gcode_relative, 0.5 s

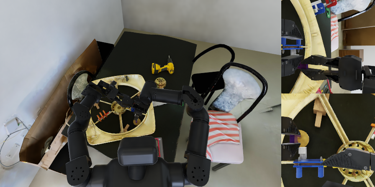R 430 4 110, 7 17 -98, 93 -36 0, 18. L 518 53 160, -32 -80 -50, -93 37 0, 37. Camera -105 -22 1185, 57 -1 -82, -4 -100 -2

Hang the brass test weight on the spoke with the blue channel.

T1 G91 G1 X8.6 Y-10.2 Z0.1 A0.0 B0.0 C0.0 S0.0
T2 G91 G1 X0.0 Y0.0 Z0.0 A0.0 B0.0 C0.0 S38.1
